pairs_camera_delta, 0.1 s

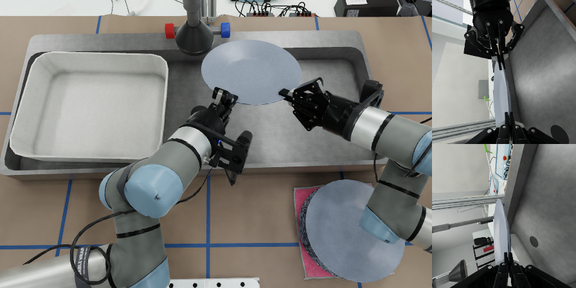R 158 -114 639, -68 -43 59, 14 72 68, 4. L 36 -99 626, 43 -56 71, -12 74 66, 4. Camera 801, 2 -35 -94

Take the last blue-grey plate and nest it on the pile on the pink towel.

R: position x=+0 y=+0 z=+0 grip=-4 | L: position x=+0 y=+0 z=+0 rotation rx=+0.0 ry=+0.1 rz=-0.1 grip=-1
